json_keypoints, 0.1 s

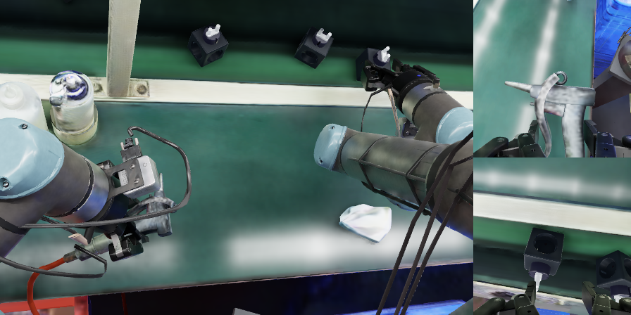R 618 -386 106, 76 18 -63, -35 93 -16, 58. L 148 -6 136, 11 -42 -90, -86 -50 13, 55. Camera -5 0 862, 38 -16 -91, 23 -94 27
{"right": {"points": [526.6, -407.2, 180.8, 631.2, -421.7, 111.7, 604.3, -349.7, 99.7]}, "left": {"points": [135.5, 44.5, 244.2, 116.2, -24.7, 141.1, 180.3, 12.3, 131.3]}}

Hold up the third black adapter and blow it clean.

{"right": {"points": [518.1, -413.0, 177.1, 623.1, -444.6, 104.5, 594.4, -341.4, 97.6]}, "left": {"points": [135.3, 44.7, 244.1, 133.6, -14.6, 138.4, 162.8, 2.3, 133.9]}}
